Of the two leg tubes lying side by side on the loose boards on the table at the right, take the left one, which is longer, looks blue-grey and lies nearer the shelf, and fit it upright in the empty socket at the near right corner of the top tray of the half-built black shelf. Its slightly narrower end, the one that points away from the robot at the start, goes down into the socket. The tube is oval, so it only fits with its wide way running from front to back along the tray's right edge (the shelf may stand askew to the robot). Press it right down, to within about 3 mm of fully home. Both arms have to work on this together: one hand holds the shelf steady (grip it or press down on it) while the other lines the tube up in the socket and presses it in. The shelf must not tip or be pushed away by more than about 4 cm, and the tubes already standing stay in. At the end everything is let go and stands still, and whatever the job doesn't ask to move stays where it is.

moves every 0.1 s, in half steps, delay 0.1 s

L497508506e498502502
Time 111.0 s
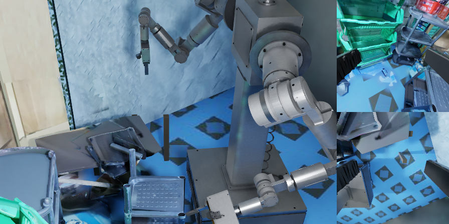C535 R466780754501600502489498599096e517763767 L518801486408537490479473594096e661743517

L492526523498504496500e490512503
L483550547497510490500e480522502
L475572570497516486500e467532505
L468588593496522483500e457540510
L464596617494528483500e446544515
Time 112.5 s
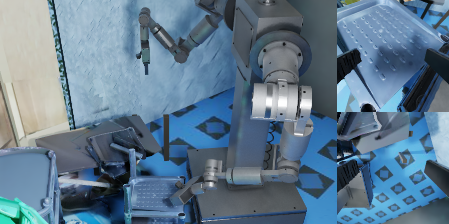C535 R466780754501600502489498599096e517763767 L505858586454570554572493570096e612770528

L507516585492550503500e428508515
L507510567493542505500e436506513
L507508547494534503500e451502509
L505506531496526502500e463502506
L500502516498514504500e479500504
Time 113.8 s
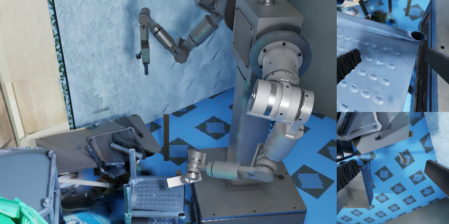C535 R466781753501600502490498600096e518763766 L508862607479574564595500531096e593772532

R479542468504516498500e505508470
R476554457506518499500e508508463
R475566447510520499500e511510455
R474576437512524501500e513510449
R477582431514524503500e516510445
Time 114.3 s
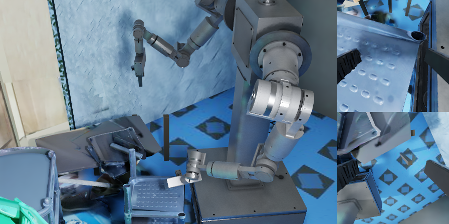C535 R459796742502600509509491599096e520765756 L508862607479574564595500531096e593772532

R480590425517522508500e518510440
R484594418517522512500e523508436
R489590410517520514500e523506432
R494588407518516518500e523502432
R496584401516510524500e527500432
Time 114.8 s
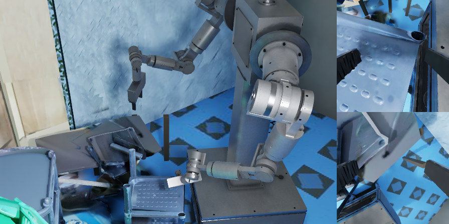C535 R453821721494596526532477592096e525767739 L508862607479574564595500531096e593772532

R503576396513506526500e529498433
R501568396511504529500e527494434
R507560392507500529500e528492439
R509552390503494530500e528492441
R509540390499492530500e530492447
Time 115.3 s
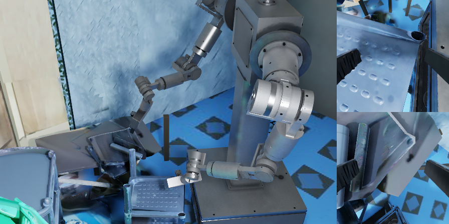C535 R453840692469588536543479588096e533766722 L508862607479574564595500531096e593772532

R515532395495492528500e527490451
R518526401493488525500e526490459
R519520412492488521500e524490464
R518516423492490517500e519490468
R517510437493492511500e515490473
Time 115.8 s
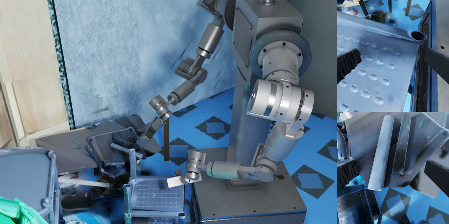C535 R456848666445579527538495592096e540764710 L508862607479574564595500531096e593772532

R513506453495492508500e510494481
R509504475497496506500e507496491
R503500492e502500496
hold
hold
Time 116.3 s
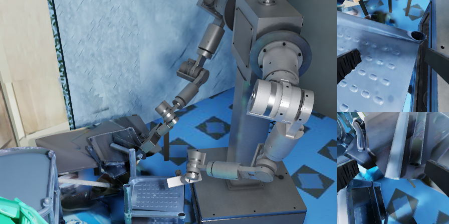C535 R459849657439577522534500594096e542762706 L508862607479574564595500531096e593772532

hold
hold
R496506502500500500460 L500506500500500500460
R491510505500500500460 L500510498500500500460
R491512507500500500476 L500512498500498498460
R493512505500500500487 L498512498500498500460
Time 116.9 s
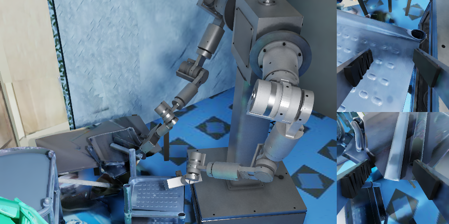C535 R458851658440577522534500594056e541762706 L508864606479574564595500531050e592772531

R494512503500500500495 L498512500500500500460e488504481
R494514503 L500512500500500500474e486504476
R496514502 L500512498
R498514502 L502510500
R498514500 L500508500
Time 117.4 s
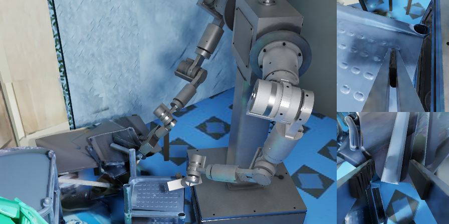C535 R457855659440577522534500594048e539761705 L508867606479574563595500532000e590773529

R500514500 L498508500
R500506500 L498504500
R500508500 L500502500e492502485
R498512500 L500502500e492502483
R498508500 L500504498
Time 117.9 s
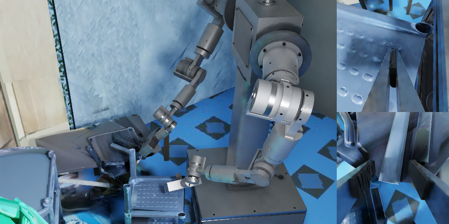C535 R457858659440577522534500594048e538759703 L508868607478574564595500532000e589773527

R500506498
R500508498 L500502500
R498508500
R498506500 L500502500
R500506500
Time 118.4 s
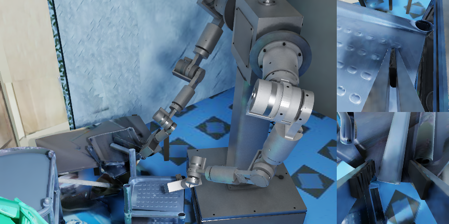C535 R457861659440577522534500594048e536758701 L508869606479574563595500532000e588773527

Le491502487
R498502498 L498502500e491502487
R498504498 L500504498
hold
R500502500
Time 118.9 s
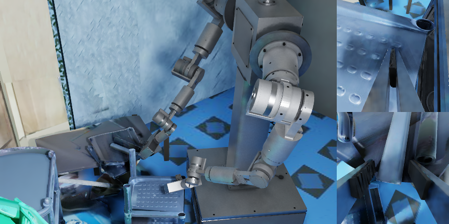C535 R456862659440577522534500594048e535756699 L508869606479574563595500532000e588773526

R500504500
L500504500
hold
hold
hold
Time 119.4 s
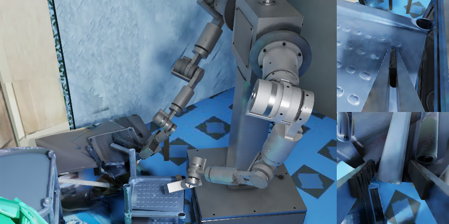C535 R457863659440577522534500594048e535756699 L508870606479574563595500532000e587773525

L500504500e491502489
Le489502489
hold
L500500500
hold
hold
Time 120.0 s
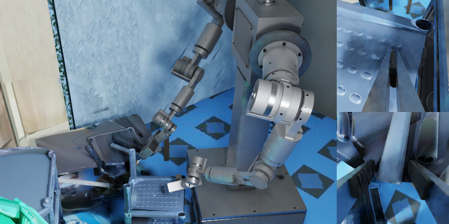C535 R456863659440577522534500594048e535756699 L508869606479574563595500532000e587773524

hold
R500502500500500500491
R500504498500500500491
hold
R498500498500500500460
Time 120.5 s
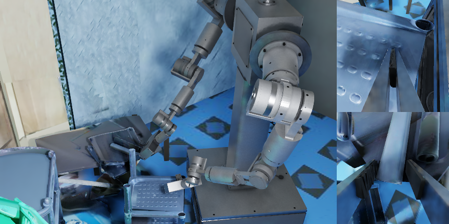C535 R456863659440577522534500594041e534755698 L508869606479574563595500532000e587773524

R500502500500500500460
R500500500500500500470
R500500500500500500470
R500502502500500500470
hold
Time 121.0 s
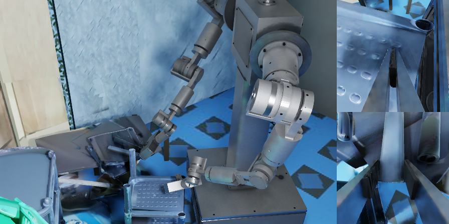C535 R456863659439577522534500594032e535755699 L508869606479574563595500532000e587773524

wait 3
R500478500
R500456500
R510434501487506493490
R515406493475514487490
R527410495473516487490
R534406481471514487490
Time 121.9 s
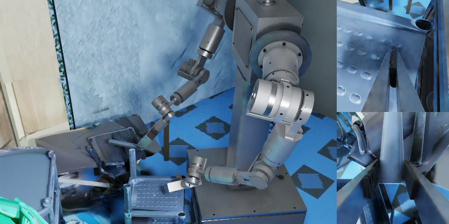C535 R459845657446582516540509591031e544764710 L508869606479574563595500532000e587773524

R551418477471514485490
R557422470471514489490
R570432467471514487490
R574438463471514485490
R578438462471516485490e538500498
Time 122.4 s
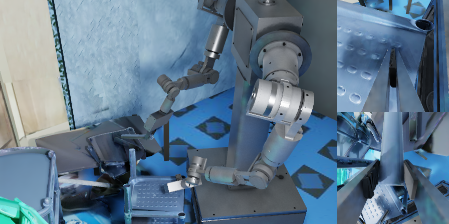C535 R474823650459591499555526579031e556767712 L508869606479574563595500532000e587773525

R578440462473516487490e536500500
R540468480486508495490
R509496495
hold
hold
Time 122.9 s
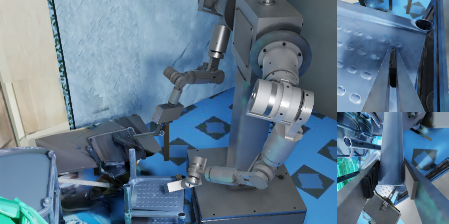C535 R486814644465593489563533570031e563767712 L508869606479574563595500532000e587773525

R507506495496500498490e504502504
R524520478486500495490e516506516
R549536459473500491490e533512530
R572544447463504486490e546514543
R589544441456510479490e555514552
R598536444450516475490e560512557
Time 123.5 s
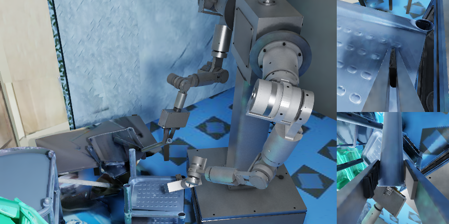C535 R499821633472590466568543559031e571769719 L508869606479574563595500532000e587773525

R599524452447522470490e568508563
R592512465449526467490e568504563
R580504482455530467490e564500561
R559494494461532470490e558496556
R544496507467530470490e549494549
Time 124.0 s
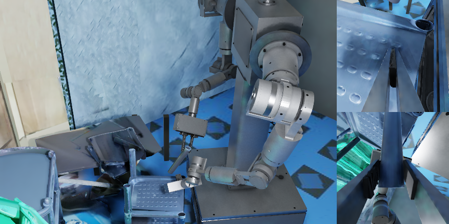C535 R522824622482570431590540517031e588771735 L508869606479574563595500532000e587773525

R527498511476524477490e536494538
R517500510489514487490e522496522
R508500505496506496490e509498509
hold
hold
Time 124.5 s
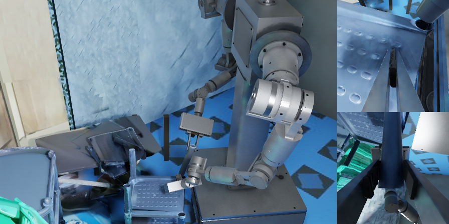C535 R527823623480562424596527497031e595769742 L508869606479574563595500532000e587773525

hold
hold
L500504500
L500506500
hold
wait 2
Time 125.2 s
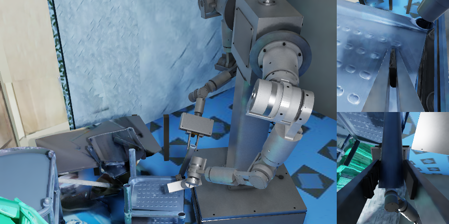C535 R527823623480562424596527497031e595769742 L508870607479574563595500532000e587773525

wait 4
R500508502502500500490
R500514502506500501490
R500514502506500501490
R498512502504502498490
R500512502
R502508498
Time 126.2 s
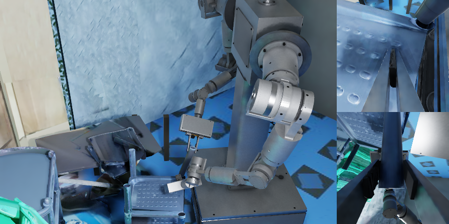C535 R527826624480565427596527498031e596769741 L508870607479574563595500532000e587773525

R504506498
R506502501
R506502501
R506502499
R500502500500500498490
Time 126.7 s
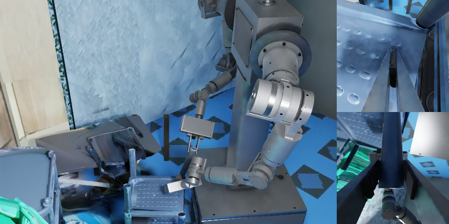C535 R528827624479565427596528498031e596769741 L508870607479574563595500532000e587773525

R494504501501500494490
R488502501499500490490
R484500500499500490490
R482500500501500490490
R482500500499502488490
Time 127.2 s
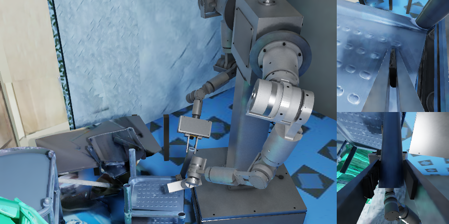C535 R526828624484567427598521499031e592770739 L508870607479574563595500532000e587773525

R480500500499502488490
R482502500499500488490
R482502500499502490490
R484502500501502490490
R490502499501500494490
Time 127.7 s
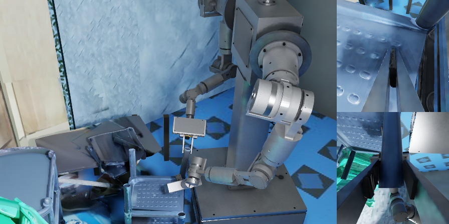C535 R521828624491568427599511498031e586771737 L508870607479574563595500532000e587773525

R490502499499500494490
R490504501499500492490
R488504501501502494490
R492502499
R494502499500500496490
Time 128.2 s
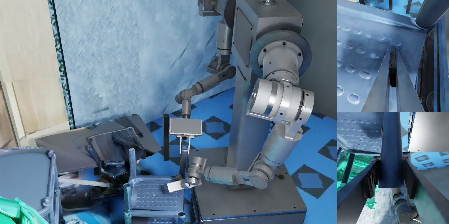C535 R519829624495568427600505498031e581772735 L508870607479574563595500532000e587773525

R492504501
R492504501498500496490
R494502499499500494490
R494502499
R494504499
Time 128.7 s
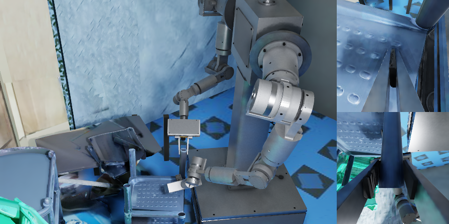C535 R517830624498568427600501498031e579772735 L508870607479574563595500532000e587773525

R496504500
R498504500
R498504500
R500504500
R500504502
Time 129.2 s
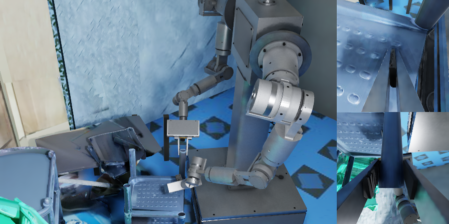C535 R517831624498568426600500498031e578772734 L508870607479574563595500532000e587773525

R500504502
R500504500
R500500500
hold
hold
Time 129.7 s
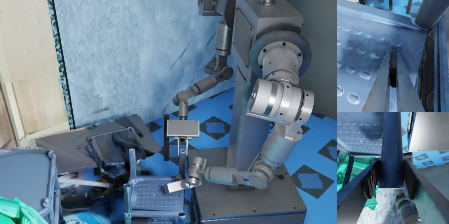C535 R517831624498567426600500498031e578772734 L508870607479574563595500532000e587773525

hold
R500502500500500500527
R500502500500500500527
R500502500500500500515
hold
hold
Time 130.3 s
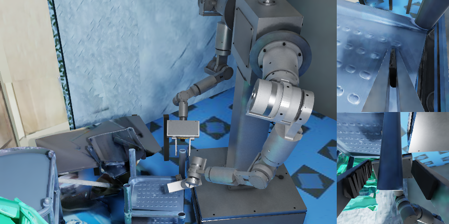C535 R517832624498568426600501498057e578772734 L508870607479574563595500532000e587773525

hold
R501492508500500500506 L500498498
R500484518500500500506 L500496498
R500482520 L502494498
R501488514 L502494498
R500470536 L503470492
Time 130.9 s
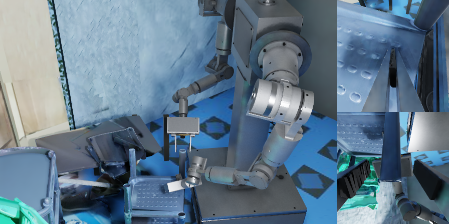C535 R517828627498568426600501498063e579773737 L508869606479574563595500532000e588773524

R502446561 L504442484
R500450558 L506442483
R501456552 L506446484
R501476528 L503470490
R499498506 L502496496
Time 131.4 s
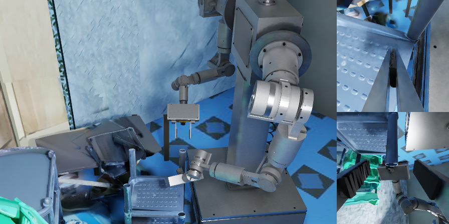C535 R517817640498568426600501498063e582773745 L509856603479574563595500532000e595774521

L500500500
hold
hold
hold
hold
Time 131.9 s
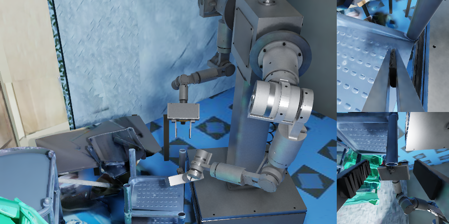C535 R517816640498568426600501498063e582773746 L510855603479574563595500532000e595774521

hold
hold
hold
hold
hold
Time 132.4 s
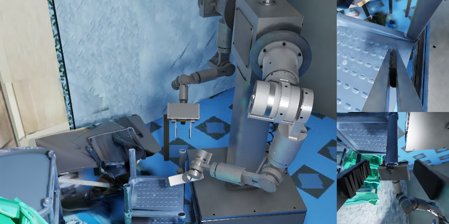C535 R517816640498568426600501498063e582773746 L510855603479574563595500532000e595774521

hold
hold
hold
hold
hold
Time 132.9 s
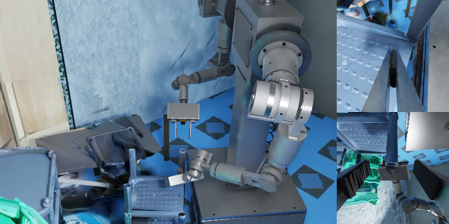C535 R517816640498568426600501498063e582773746 L510855603479574563595500532000e595774521

done
